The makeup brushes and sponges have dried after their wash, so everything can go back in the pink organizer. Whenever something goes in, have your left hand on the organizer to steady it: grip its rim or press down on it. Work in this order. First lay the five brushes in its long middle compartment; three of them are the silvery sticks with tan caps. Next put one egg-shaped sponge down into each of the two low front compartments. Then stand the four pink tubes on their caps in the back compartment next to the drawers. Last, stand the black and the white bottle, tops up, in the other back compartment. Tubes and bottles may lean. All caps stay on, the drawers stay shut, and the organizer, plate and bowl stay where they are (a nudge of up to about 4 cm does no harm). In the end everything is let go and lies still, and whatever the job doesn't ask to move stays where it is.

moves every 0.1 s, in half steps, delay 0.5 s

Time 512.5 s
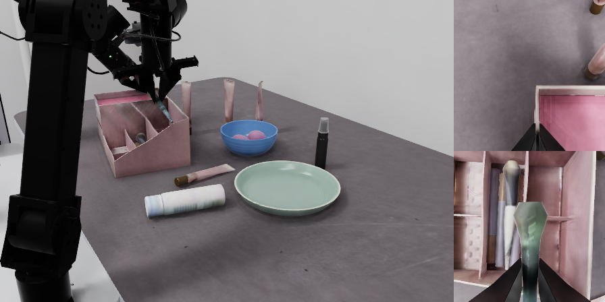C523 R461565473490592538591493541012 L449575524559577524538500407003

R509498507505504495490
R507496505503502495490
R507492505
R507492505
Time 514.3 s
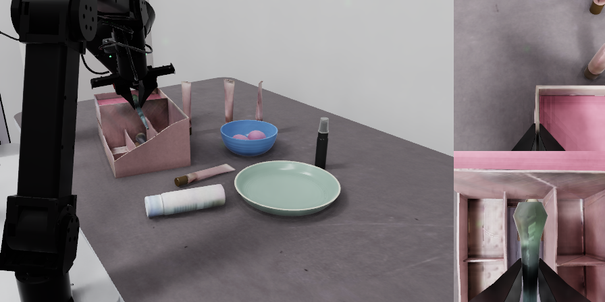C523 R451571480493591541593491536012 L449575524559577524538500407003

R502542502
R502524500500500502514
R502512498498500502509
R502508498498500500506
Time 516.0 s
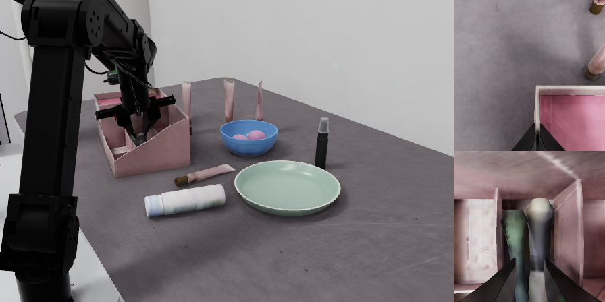C523 R451589483493591541593491536021 L449575524559577524538500407003

R543376493504512501505
R586388494505536507519
R623420497506560511517
R644464499508576513518
R651488504510584513510
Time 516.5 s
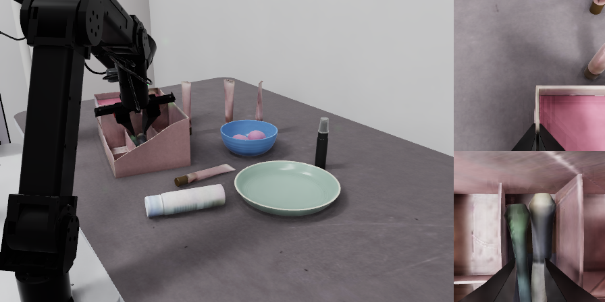C523 R451585482493592539593492536021 L449575524559577524538500407003

R648514511514586514505
R650530513518586513500
R640552514520576509500
R632566515519566507500
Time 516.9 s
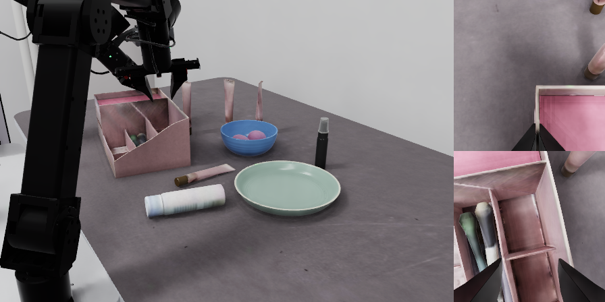C523 R469566482501589545599494510042 L449575524559577524538500407003

R598554515515540504500
R568540509508520501500
R534512509504508497500
R516496510504504497500
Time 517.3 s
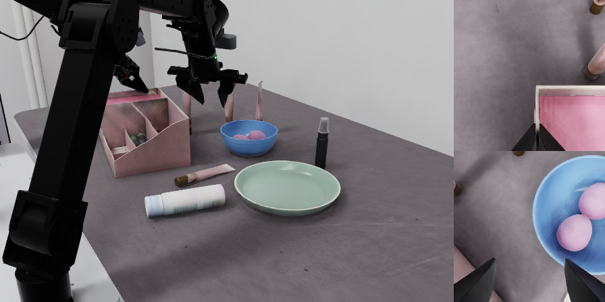C523 R497571483517587546591504458049 L449575524559577524538500407003

R505490507
R503492504
R505494503
R505494503
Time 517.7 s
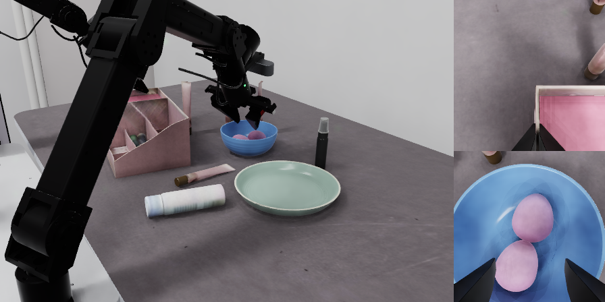C523 R513583484525586545578509438049 L449575524559577524538500407003

R503494504
R502496502
hold
hold
hold
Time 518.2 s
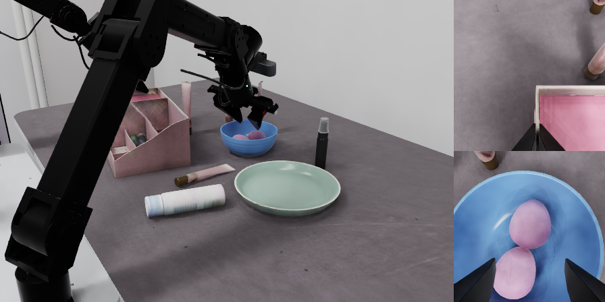C523 R514582484526585546578510438049 L449575524559577524538500407003

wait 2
R506518511499510494509
R510536525498522490510
R516554534498528488506
R520564533496528490500
R524550523499518494500
R522538513500510498500
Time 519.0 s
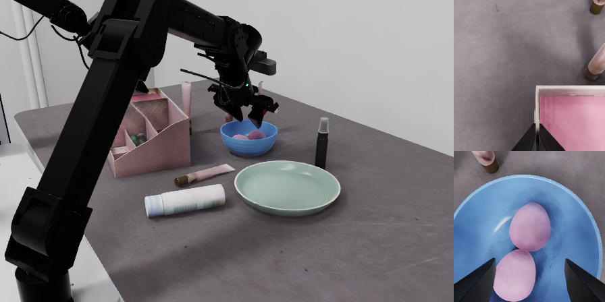C523 R515582485528585546577509437051 L449575524559577524538500407003

R513516506500504500470
R508504499500502500470
R503502495498500500482
R501504496
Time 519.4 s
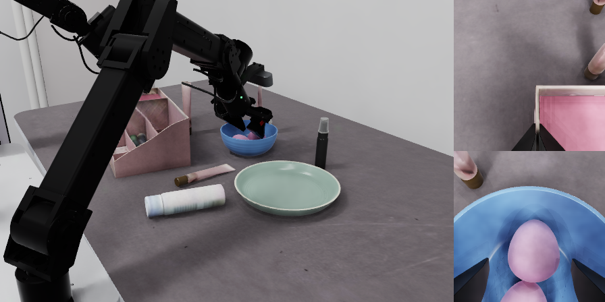C523 R517592491539583539568503426059 L449575524559577524538500407003

R501504496
R501504496
R501504496
R501504496
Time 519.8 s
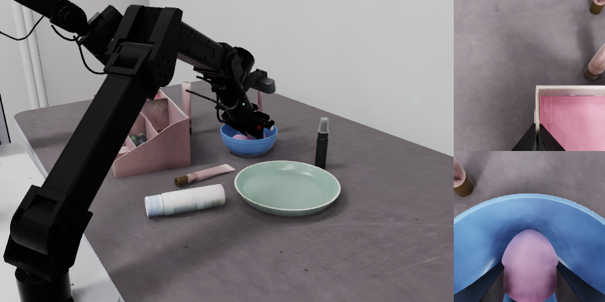C523 R519595493541583539566503425032 L449575524559577524538500407003

R500504498
R500502498
hold
R500484498
R500464498
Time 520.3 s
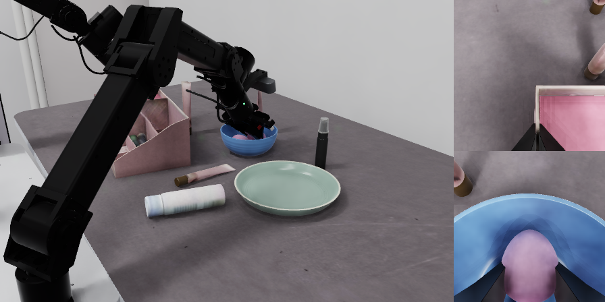C523 R519594492541583539566503425031 L449575524559577524538500407003

R483426495500496498500
R464396492500494498500
R431382489497474492500
R406388485494458491500
R387410480490438487500
R377426477485428484500
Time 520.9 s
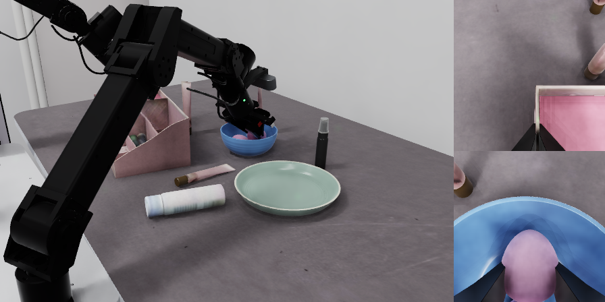C523 R519591492540584537566502425031 L449575524559577524538500407003

R368446474487422480500
R360460474489420480500
R358482476493418479500
R357494480497418478500
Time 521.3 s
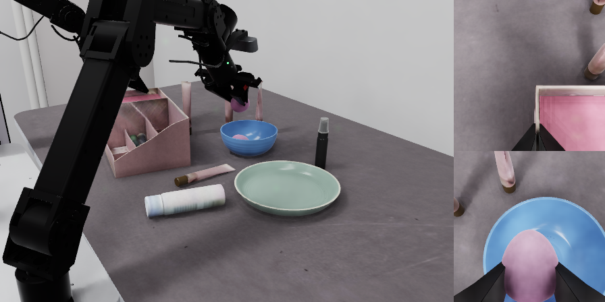C523 R509572490539582542575499434031 L449575524559577524538500407003

R361520482501420480500
R363536481503424479500
R376554485503440483500
R385562488504452487500
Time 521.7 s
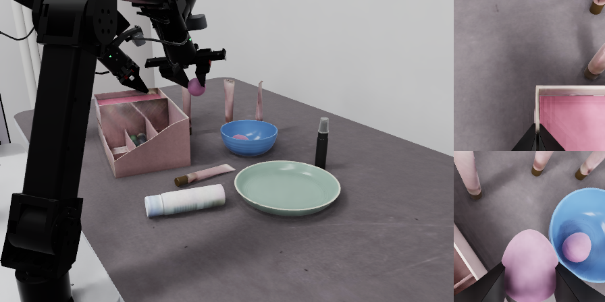C523 R481561484524583551597483482031 L449575524559577524538500407003

R416546493507474495500
R443528497508488499500
R474504504508498501500
R490494504
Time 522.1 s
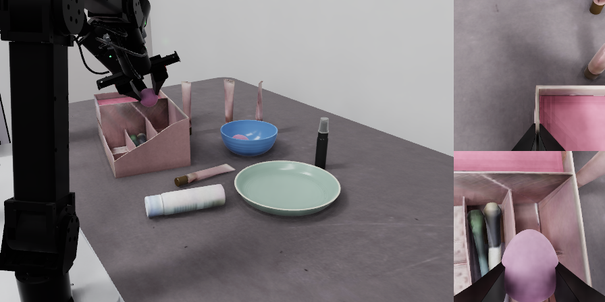C523 R455567479508583556591471530031 L449575524559577524538500407003

R496492503
R496492501
R496494501
R496494501
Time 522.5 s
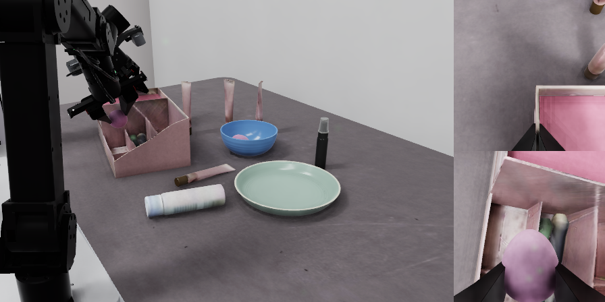C523 R440577477502582557583467545031 L449575524559577524538500407003

R496494501
R496496499
R496498499
hold
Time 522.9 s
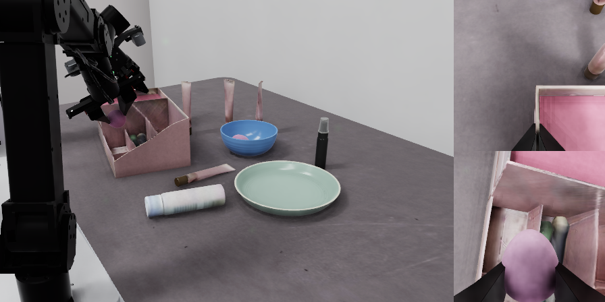C523 R440577477503582558583466544031 L449575524559577524538500407003

hold
hold
R497508517500506502500
R494514535501514506500
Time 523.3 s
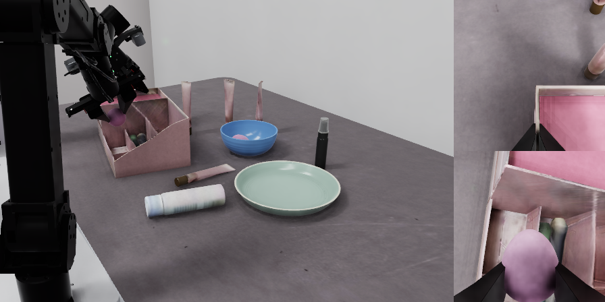C523 R440576477502581559583466544031 L449575524559577524538500407003

R495538531501516506500
R501556516501514504500
R505552503500508502500
R504540501
R505516503502502500515
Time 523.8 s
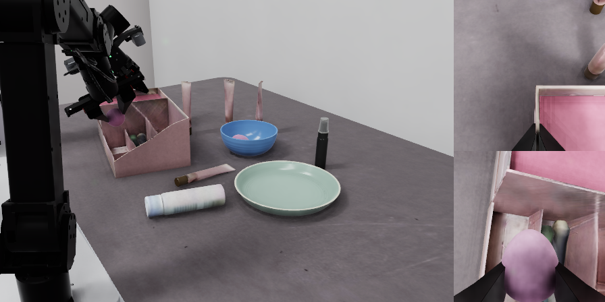C523 R439577479502581559585467542031 L449575524559577524538500407003

R505504503502502498515
R506502501500502498509
R506502501
R504502501
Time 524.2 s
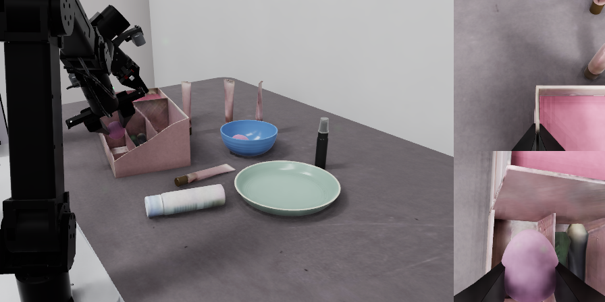C523 R438586481503581558588470537031 L449575524559577524538500407003

R506502501
R504504499
R502502500
hold
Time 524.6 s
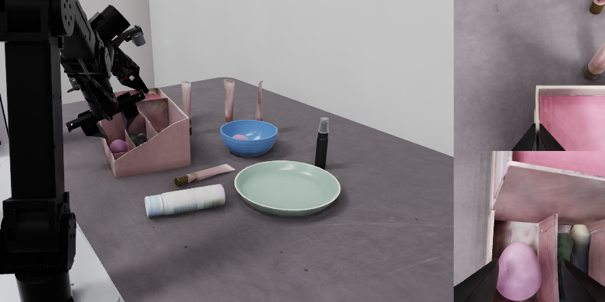C523 R438587482503581559588470537045 L449575524559577524538500407003

R501482496
R501464492
R512426488500504502500
R524398484500506502500
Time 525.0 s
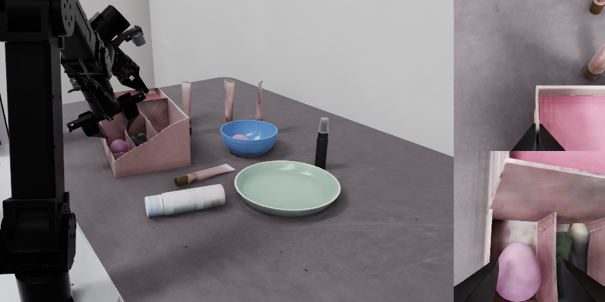C523 R438587482504581559588470536045 L449575524559577524538500407003

R565404486496526511500
R597422488489542520500
R624458488484562529505
R628480490483574535505
